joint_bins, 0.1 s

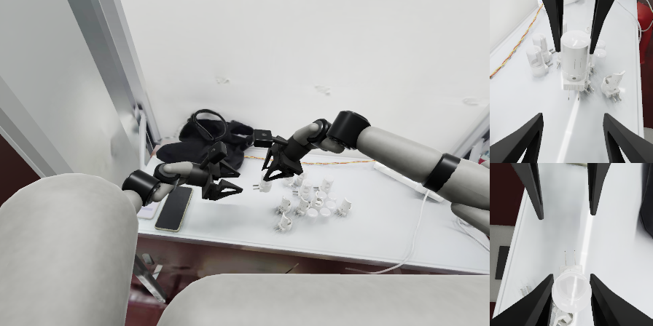R joints -33 38 -46 -108 1 33 -61, 492 -1 160, -3 58 -82, 100 6 1, 31. L joints 3 44 -12 -111 14 6 -64, 481 79 137, 14 -90 -41, -99 -15 0, 52. Torso joints 650. Base. Camera 60 61 645, 70 0 -72, 0 -100 1

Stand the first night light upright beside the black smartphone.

128 128 128 128 128 128 128 56 127 126 126 128 124 129 130 152 128 128 128 128
